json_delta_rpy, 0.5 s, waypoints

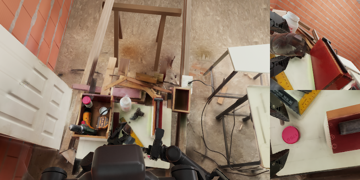R 174 -176 30, 1 0 -100, -30 -95 0, 74. L 345 -25 93, 80 -55 -25, -52 -41 -75, 49. Camera 60 -44 1348, 39 -2 -92, -2 -100 2

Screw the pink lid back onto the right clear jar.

{"right": {"position": {"x": -2.2, "y": 1.3, "z": -20.8}, "rotation": {"roll": 0.1, "pitch": 0.3, "yaw": 0.2}, "grip": 0.42}, "left": {"position": {"x": -0.6, "y": 0.6, "z": -0.1}, "rotation": {"roll": -0.1, "pitch": 0.1, "yaw": 0.1}, "grip": 0.32}}
